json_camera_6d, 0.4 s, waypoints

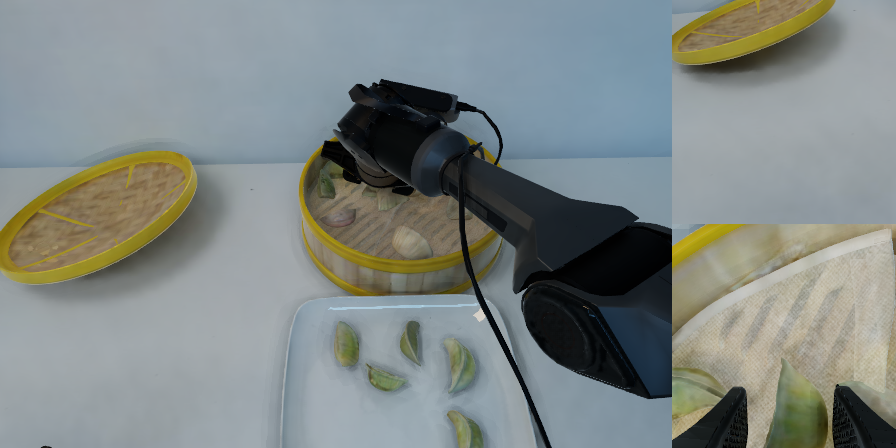R 62 -64 733, 12 12 99, 95 26 -14, 37. L -267 172 403, 4 -41 91, 100 7 -1, 99. Camera 533, -4 -69 -72
{"right": {"position": [0.062, -0.064, 0.733], "rotation": [0.274, -0.958, 0.085, 0.955, 0.261, -0.144], "gripper": 0.037}, "left": {"position": [-0.267, 0.172, 0.403], "rotation": [0.065, -0.909, -0.413, 0.997, 0.074, -0.006], "gripper": 0.099}}

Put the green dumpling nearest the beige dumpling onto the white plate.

{"right": {"position": [0.064, -0.064, 0.742], "rotation": [0.272, -0.958, 0.092, 0.956, 0.258, -0.139], "gripper": 0.030}, "left": {"position": [-0.267, 0.172, 0.403], "rotation": [0.063, -0.909, -0.413, 0.997, 0.073, -0.007], "gripper": 0.099}}
